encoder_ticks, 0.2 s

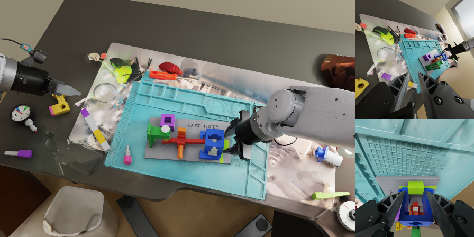R joints 10 -66 -54 -82 -110 -1 -32, 427 -46 34, -3 48 -88, -100 -8 0, 45. L joints -10 -18 35 -64 -81 37 -62, 446 373 167, 27 -65 -71, -41 -75 52, 19. Camera 83 40 790, 47 7 -88, 16 -99 0
2158,1294,1431,1119,796,2035,1681,45,1936,1846,2443,1318,1128,2464,1346,19

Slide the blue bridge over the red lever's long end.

2157,1288,1435,1118,801,2030,1684,45,1936,1846,2443,1318,1128,2464,1346,19
